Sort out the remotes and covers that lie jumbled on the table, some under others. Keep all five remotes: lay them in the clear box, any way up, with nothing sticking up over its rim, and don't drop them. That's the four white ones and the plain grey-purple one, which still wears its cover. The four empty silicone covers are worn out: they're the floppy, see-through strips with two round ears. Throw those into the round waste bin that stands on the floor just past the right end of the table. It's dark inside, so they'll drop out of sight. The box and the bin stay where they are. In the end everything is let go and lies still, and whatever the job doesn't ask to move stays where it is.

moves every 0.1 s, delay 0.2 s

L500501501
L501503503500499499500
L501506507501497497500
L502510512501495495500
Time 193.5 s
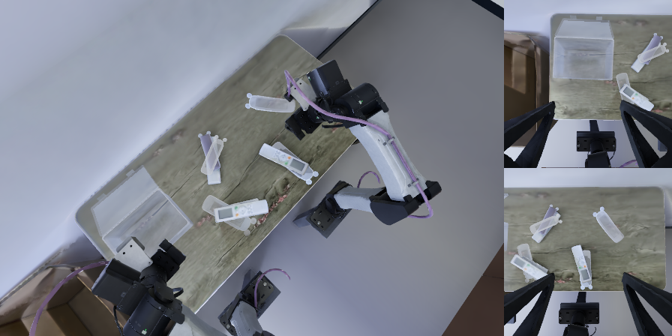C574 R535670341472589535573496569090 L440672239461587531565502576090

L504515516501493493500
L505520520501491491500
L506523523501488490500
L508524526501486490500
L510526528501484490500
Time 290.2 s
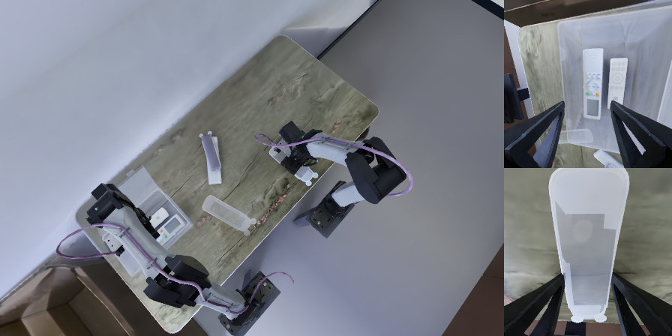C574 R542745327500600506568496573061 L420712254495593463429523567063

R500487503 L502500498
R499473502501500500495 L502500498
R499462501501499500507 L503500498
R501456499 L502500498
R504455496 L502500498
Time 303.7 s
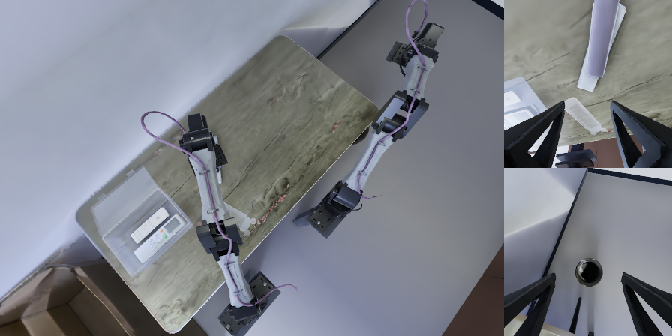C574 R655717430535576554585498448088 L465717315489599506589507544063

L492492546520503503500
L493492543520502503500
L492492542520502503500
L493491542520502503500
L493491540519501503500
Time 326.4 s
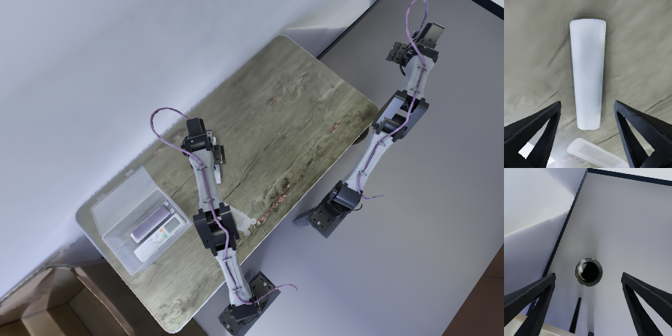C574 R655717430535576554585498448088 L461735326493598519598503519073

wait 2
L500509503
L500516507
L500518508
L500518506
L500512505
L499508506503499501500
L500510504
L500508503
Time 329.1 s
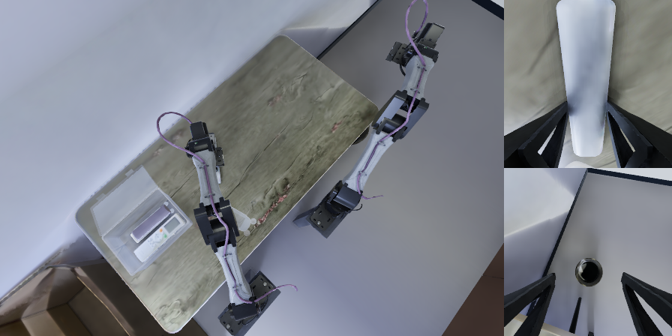C574 R655717430535576554585498448088 L461745328493598518598503519051

L500503499500500500487
L500503499
L500503499
L500497499
L500491499
L500477499
L500462500
L499449501
L499444502
L500462497
L501482493
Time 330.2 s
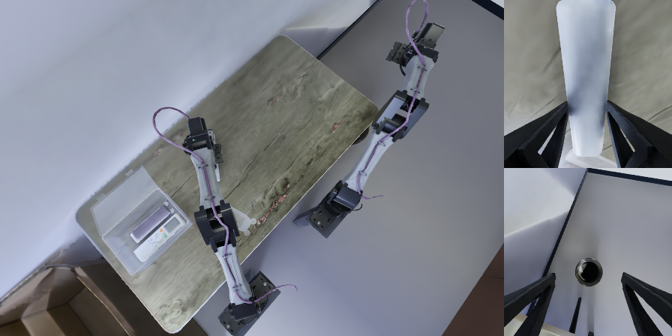C574 R655717430535576554585498448088 L460736329493598520598504519051

L503499489496500499490
L502502491497500499490
L501499496
L499488502
L498486505504500501490
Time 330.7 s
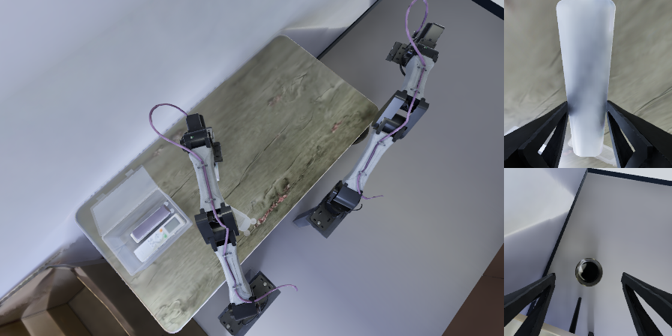C574 R655717430535576554585498448088 L461732327494598516598503519051

L498486505504500501490
L498487504503500501490
L499490502
L500492500
L500496498
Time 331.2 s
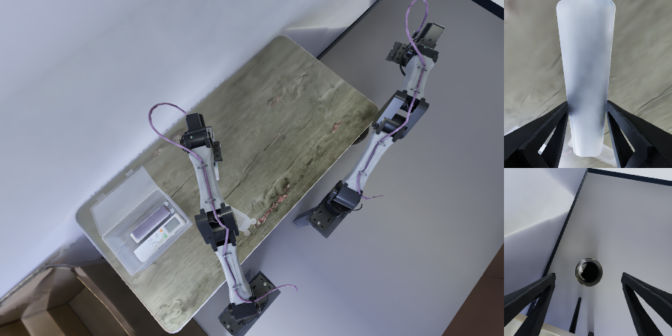C574 R655717430535576554585498448088 L461731328493598518598503519051

L500496498
L500497498
L500497499
hold
hold
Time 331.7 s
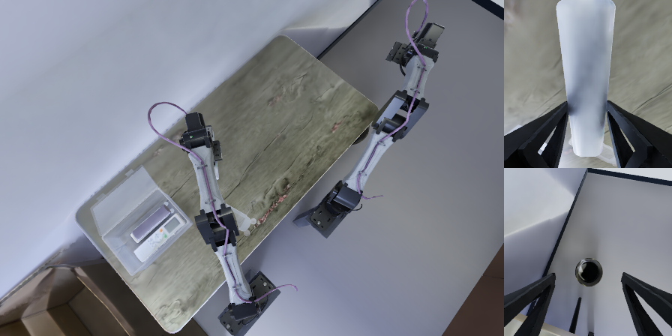C574 R655717430535576554585498448088 L461729328493598519598503519051

hold
hold
hold
hold
hold
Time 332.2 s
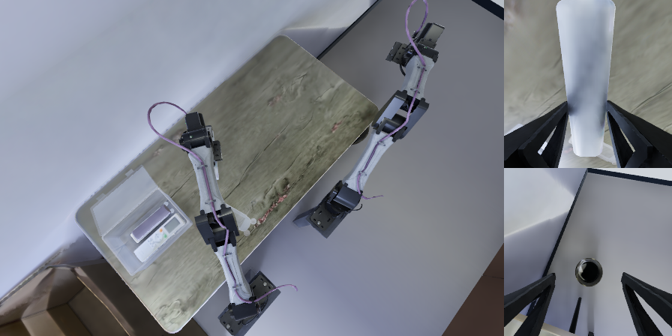C574 R655717430535576554585498448088 L461729328493598519598503519051

L500502500
L500502500
L491494495500503500490
L482486489501506501490
L470472481502511502490
L459461473503514503490
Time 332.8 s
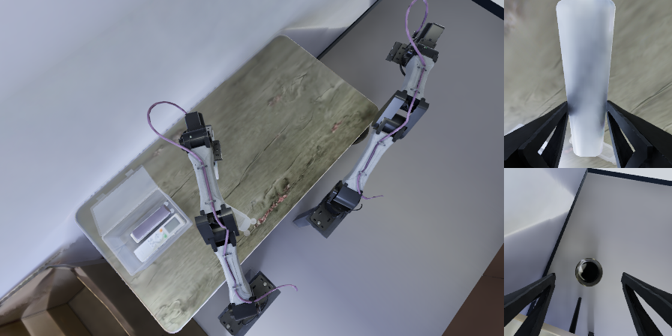C574 R655717430535576554585498448088 L460728328493598519598504518051

L454456465502517504490
L455459460501519504490
L465474460498520502490
L473486462496521500490
L477495465495521499490
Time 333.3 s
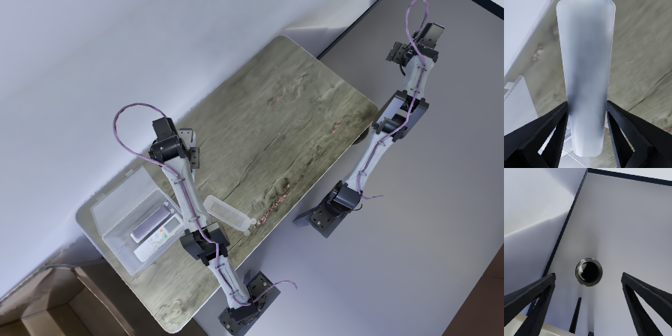C574 R655717430535576554585498448088 L443711317489596525599510505051

L479498465494520498490
L479497463495520498490
L479494461496520499490
L487494473498515499490
L489493472498516498490
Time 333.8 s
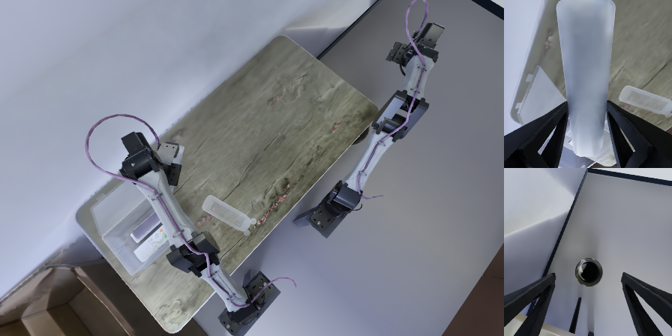C574 R655717430535576554585498448088 L430707304493597522598511484051

L488495471498517497490
L485496465498518497490
L489496472498514497490
L489496469499514497490
L492498467499517496490
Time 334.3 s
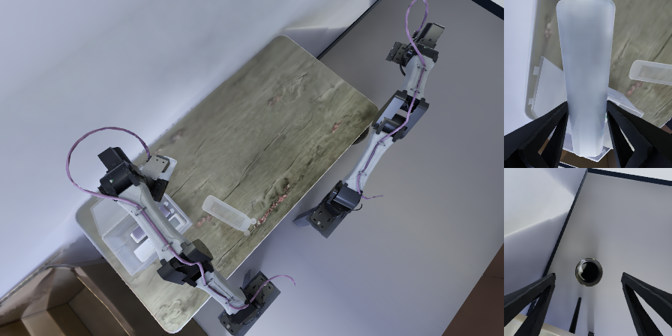C574 R655717430535576554585498448088 L422704293495598521594511468051

L491499463499519496490
L490505459498519495490
L489511457498519494490
L492516459498519493490
L496523463499519493490
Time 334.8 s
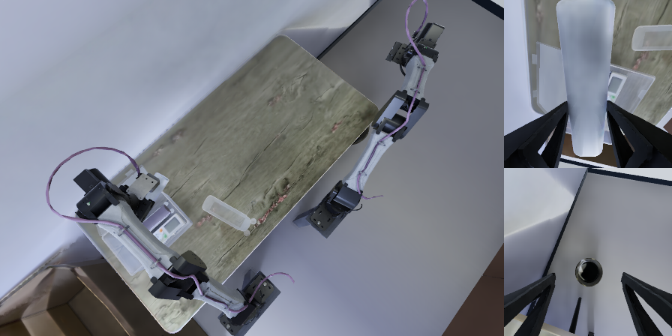C574 R655717430535576554585498448088 L415702279499598519587510452051

L498527465500519493490
L500525472502517494490
L500530482503514495490
L500537489504511496490
L503530496503508497490
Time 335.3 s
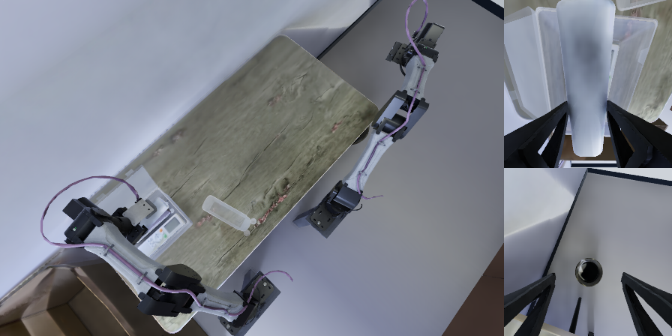C574 R655717430535576554585498448088 L411711263508599514578502437051

L503532500503505498490
L501530502504503499490
L503532501503502498490
L503529501503501497490
L502525502503501497490
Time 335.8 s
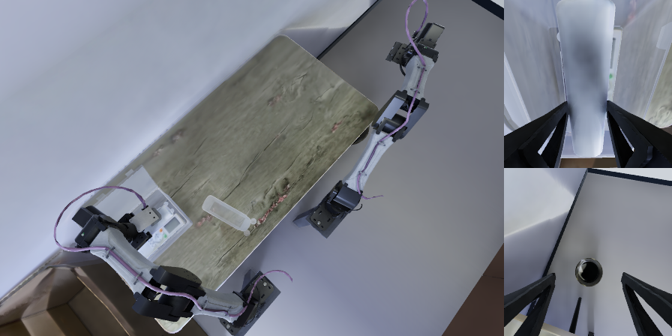C574 R655717430535576554585498448088 L411723261510599514573502431051

L504523501503501497490
L506523500502500496490
L507522498501500495490
L506519499501500495490
L507519498501500495490
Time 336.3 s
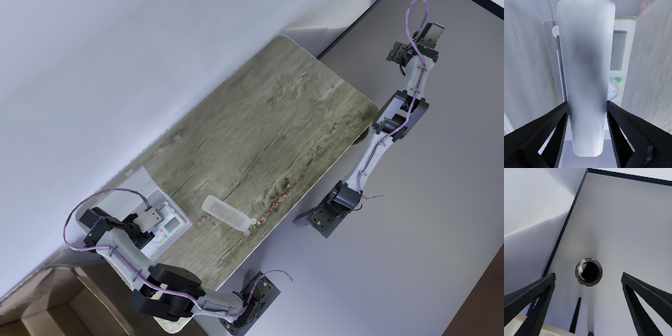C574 R655717430535576554585498448088 L411729261508598515572505431051

L509522497500500494490
L510523496500500493490
L509520497500500493490
L509518497500500493490
L510518496500500493490
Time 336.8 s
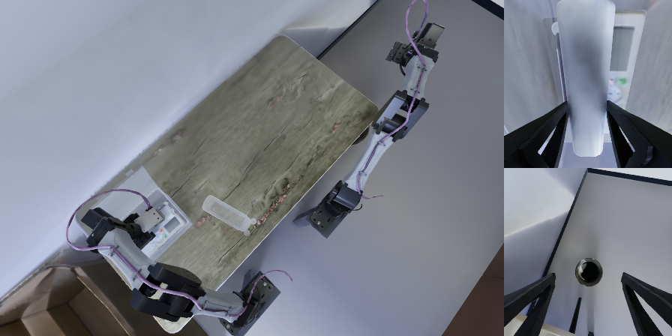C574 R655717430535576554585498448088 L410731262507598516572506431051

L511518496500500493490
L511518496499500492490
L511517496499500492490
L510514497499500493490
L509513496499500494490
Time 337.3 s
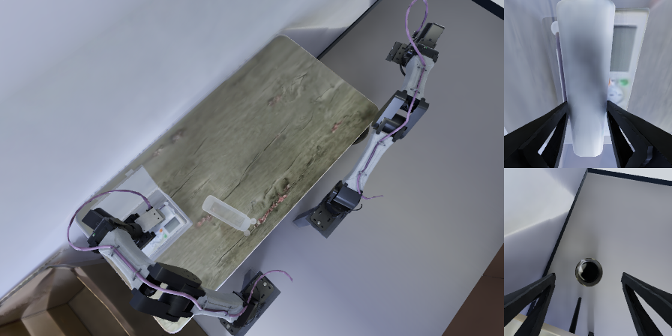C574 R655717430535576554585498448088 L410732262507598517572507431051

L508509497499500496490
L505504498
hold
hold
hold
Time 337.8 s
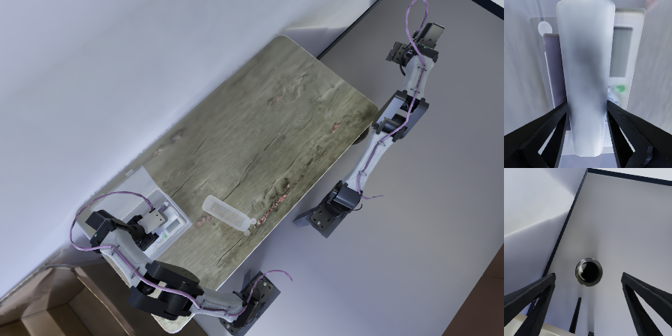C574 R655717430535576554585498448088 L412735261512598516572503431051

L500499500500500500514
L500499500500500500511
L500499500500500500508
hold
hold
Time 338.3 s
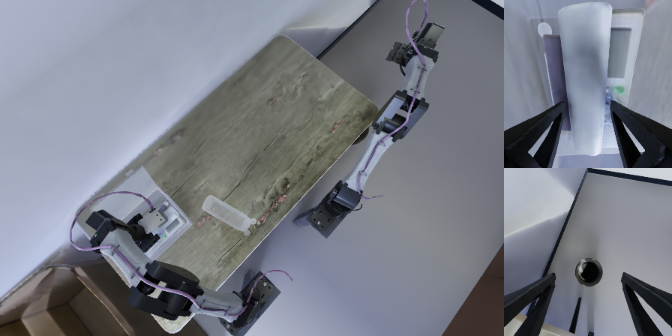C574 R655717430535576554585498448088 L412735261513598516572502431062

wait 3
L498489500
L498478500
L498462501
L498450500
L503441497500500500529
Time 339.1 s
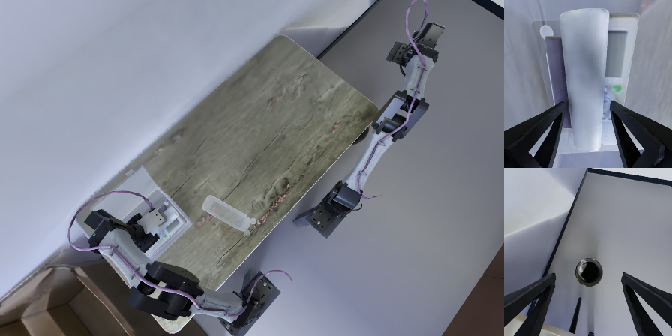C574 R655717430535576554585498448088 L412733261513598516572502431061

L508436494499500500529
L516437489499500499515
L522438484
L525445482
L523450483500500501500
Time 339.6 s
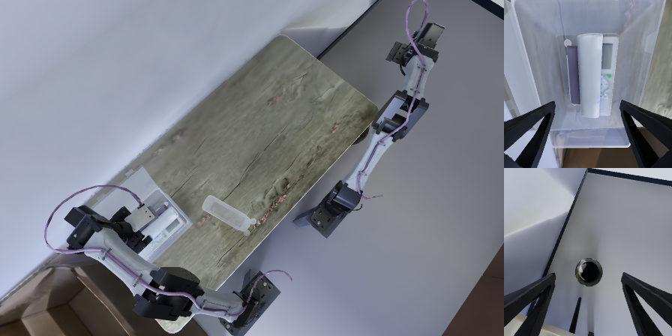C574 R655717430535576554585498448088 L412714261513598517572503431089

L516465488
L509478493
L503486496
L501490498
L500490498
